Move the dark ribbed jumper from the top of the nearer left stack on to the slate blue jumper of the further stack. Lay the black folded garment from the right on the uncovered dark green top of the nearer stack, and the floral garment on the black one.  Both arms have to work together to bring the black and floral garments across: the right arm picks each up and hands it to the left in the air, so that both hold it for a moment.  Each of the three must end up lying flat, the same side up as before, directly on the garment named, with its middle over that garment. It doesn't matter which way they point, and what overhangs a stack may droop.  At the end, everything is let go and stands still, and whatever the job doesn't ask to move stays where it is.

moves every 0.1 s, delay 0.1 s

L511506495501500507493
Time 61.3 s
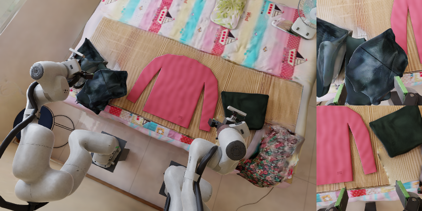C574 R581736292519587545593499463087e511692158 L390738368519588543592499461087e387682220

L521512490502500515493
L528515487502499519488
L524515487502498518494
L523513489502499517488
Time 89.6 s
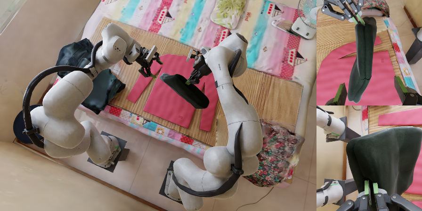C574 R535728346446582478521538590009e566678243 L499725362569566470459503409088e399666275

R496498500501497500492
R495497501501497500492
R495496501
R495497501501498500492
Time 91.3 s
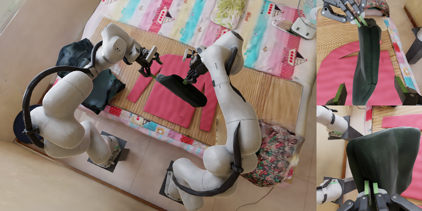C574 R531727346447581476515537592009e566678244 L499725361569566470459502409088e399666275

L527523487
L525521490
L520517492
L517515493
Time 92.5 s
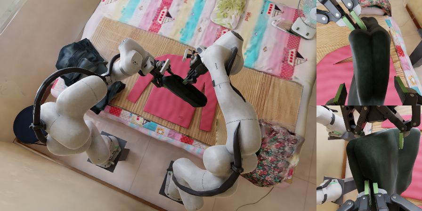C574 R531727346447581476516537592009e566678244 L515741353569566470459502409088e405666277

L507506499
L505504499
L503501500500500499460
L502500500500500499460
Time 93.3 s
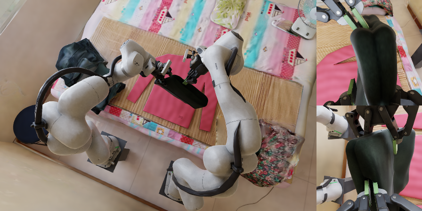C574 R532727346448582475516538591009e566678244 L517742353570566471460503409055e406666277

R498499501 L503500498500501500460
R498499501 L502500499500500500460
R498499501 L502500499500500500460
R498499501 L502500499500500500460
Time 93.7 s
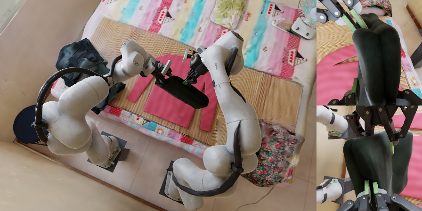C574 R532727346448582476516537591009e566678244 L517742353570566471459503409043e406666277

R498499501 L502500499
R498499501 L502500499
R498499501 L502500498
R498499501 L502500498
R498499501 L502500498
R498499501 L502500499
R498499501 L502500499
R498499501 L502500499
R498499501 L502500499
R498499501 L502500499
R498499501 L502500499
R498499501 L502500499
R501501499503499507492 L501498499503500506490
R504503498506499513492 L501495499506500513490
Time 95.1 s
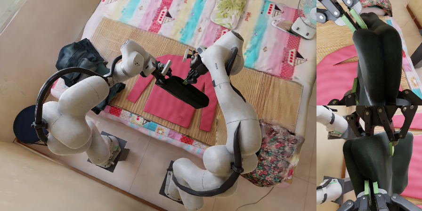C574 R532727346447581476515537592009e567678244 L517742353569567471459503409043e406666277

R506505498507500518492 L501493498507500517490
R504505498507500517492 L500494499506500516490
R500506499507499516492 L498495502506499516490
R501505498507499515492 L499494501507499516490
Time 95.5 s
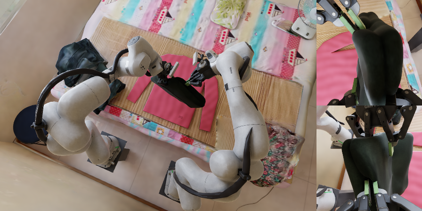C574 R535729345430569483506530595009e573679238 L517740353553582479459503409043e407666275

R501506498507499515492 L500494500507500516490
R500507499507500516492 L500494500506500516490
R499507500507500516492 L499494501506499516490
R499506499508499516492 L500493501507499516490
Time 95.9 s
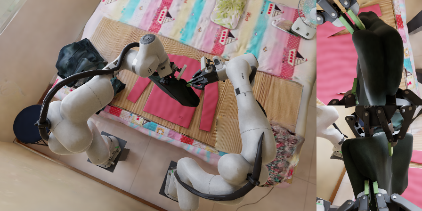C574 R536731345418555488501523597009e579682235 L516737353535593487458503409043e409666275

R498503500505499509532 L501496500504500509490
R497501500501500503532 L501499501500500503490
R496500500500500499530 L501501502
R499504498499500499520 L499497504
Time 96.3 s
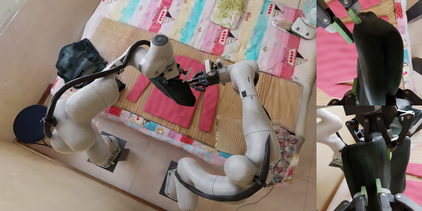C574 R535731345410543491498515599025e585686233 L516737352521597492458502409043e413666277

R502506497499500500511 L500496502
R502506497 L500496502
R501503498 L500498502
R500502499
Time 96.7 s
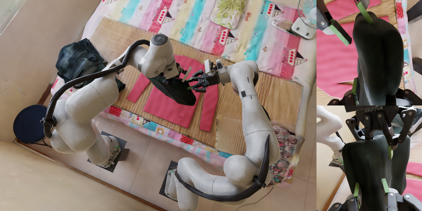C574 R536732345410543491498516599041e585686233 L516736353521597492458502409043e413666277

R500502499
hold
hold
hold
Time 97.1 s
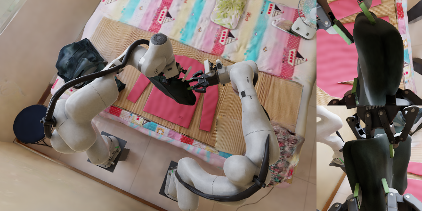C574 R535733344410543491498516599041e585686233 L516736353522597492459502409043e413666277

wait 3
R514493502500500500506
R527486503500500500506
R530484502
R529489501498501499500 L493500498504494502490
R530494503497503497500 L486500497508488505490
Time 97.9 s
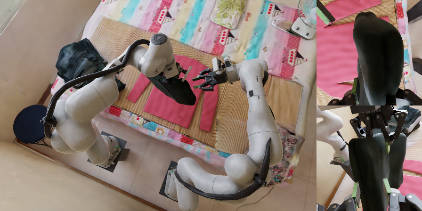C574 R544728345411544492498516599047e586687234 L516736353522597492458502409043e413666277

R522494501498502498500 L487499496508491504490
R520502498497506497505 L487500495508491503490
R522512499494511494505 L485502499509487504490
R530515497493515492505 L481502495511485506490
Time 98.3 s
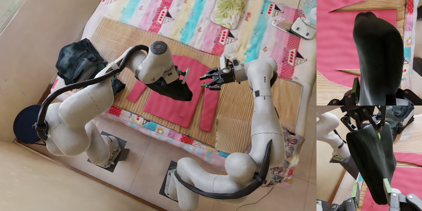C574 R554727346412547495505520598048e587688234 L512735352517598504472509404043e408665273

R528514495493514492500 L481499494511486506490
R524517497493515492500 L480500498511486506490
R525517497493515491500 L481501497511486506490
R526516496493515491500 L481500496511486506490
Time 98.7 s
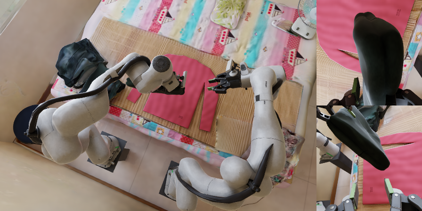C574 R567734345419558508529527592052e581681228 L504736351506598521492521403043e403665267

R526516497493515492500 L481500496511485506490
R526517497493515492500 L480500496511485506490
R526517497493515492500 L480500497511486506490
R526516497493515492500 L481499496511486506490
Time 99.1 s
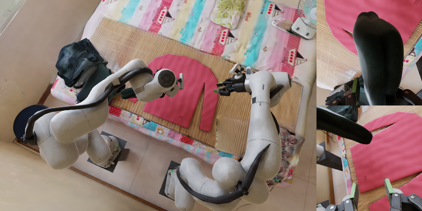C574 R579740344431570518552531580052e572675226 L496736349491593535510535407043e400665262

R526517497493515492500 L481499496511486506490
R524516497493513492500 L482499497510487505490
R520513497494511493500 L485499498509489504490
R515510498495509495500 L488499499507492504490
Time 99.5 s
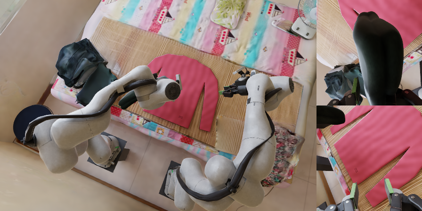C574 R591747342446581524573531562052e564672226 L488736347475586545527551418043e401666259

R508507498498505498500 L493499499504496503490
R507507499498504498505 L495499500504497502490
R508506500498505497505 L494498501504496502490
R508506499497505497500 L493499499504496503490
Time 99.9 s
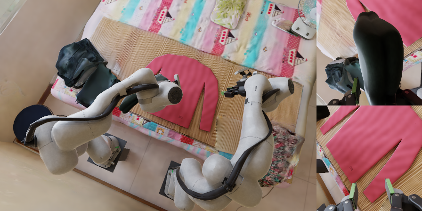C574 R596750342452584525579529554056e562671227 L485735346468582547531556423043e401666258

R506505499498504498500 L495500499503496502490
R506505499498503498500 L495499501504497501490
R506506499498504498500 L495499501504497502490
R505505499498504498500 L495499500503497502490
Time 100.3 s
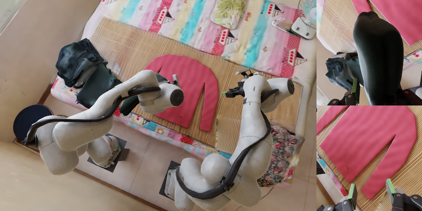C574 R599751341456586525582528549057e561671227 L483735345464580548534559427043e402666258

R505505499498503499500 L496499500502497502490
R502503499 L498498502
L499498501
hold
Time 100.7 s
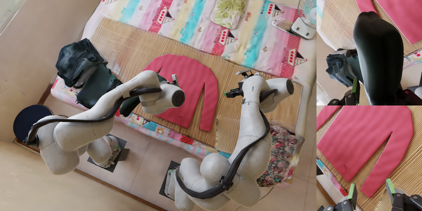C574 R600753341458587525585527545057e561671227 L482735345461579548536561429043e403666258

hold
hold
R512508498497507496500 L491499500506495503490
R526515495494513492500 L482498498511488505490
R531519495493515490500 L479499495512486507490
